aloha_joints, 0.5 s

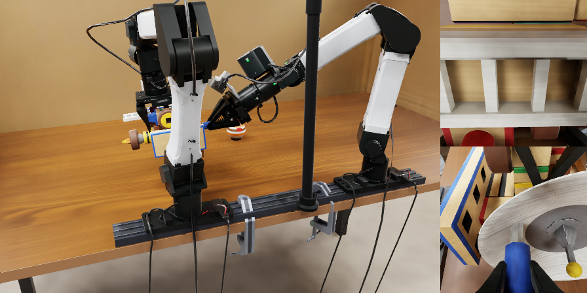R joints 58 85 49 2 -22 -13, 162 141 171, 7 85 -52, 99 -11 -3, 17. L joints 8 75 67 -82 6 14, 200 259 170, 1 -11 -99, -12 -99 11, 63. Camera -722 420 517, 87 -30 -40, -33 -95 -1
[0.147, 1.316, 1.168, -1.429, 0.098, 0.237, 0.66, 1.011, 1.480, 0.849, 0.038, -0.385, -0.232, 0.17]

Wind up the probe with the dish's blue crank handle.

[0.137, 1.299, 1.168, -1.437, 0.092, 0.257, 0.24, 1.090, 1.494, 0.716, 0.172, -0.283, -0.168, 0.00]
